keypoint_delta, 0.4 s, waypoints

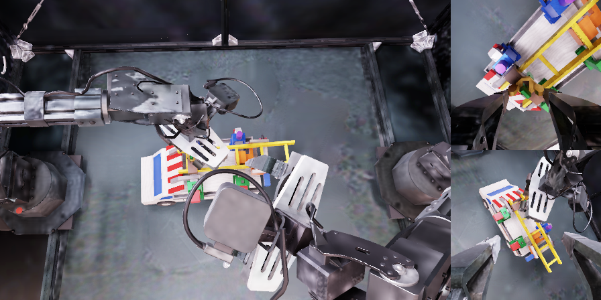R 25 426 92, -51 68 53, 39 -36 85, 67. L -64 639 218, 0 100 1, 76 0 -65, 43. Camera 822, 1 94 34, 100 -1 0

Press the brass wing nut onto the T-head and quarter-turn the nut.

R500500500498501496502498503 L502502496458500524534500476
